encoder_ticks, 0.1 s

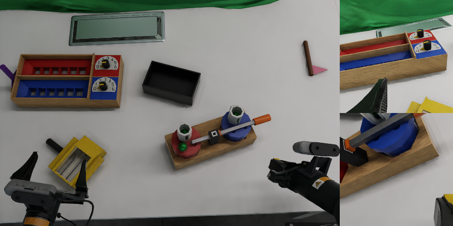R joints 8 36 -10 29 29 0, 168 -213 102, 58 35 -73, 0 -90 -44, 15. L joints -5 2 0 -3 15 12, 180 272 165, 96 -13 -23, -17 -97 -16, 100. Camera -13 15 858, 39 2 -92, -4 -100 -4
2142,2462,1934,2376,2375,2046,15,1995,2071,2048,2009,2219,2185,100

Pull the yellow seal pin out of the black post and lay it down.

2050,2608,1848,2278,2540,2137,0,1995,2071,2048,2009,2219,2185,100
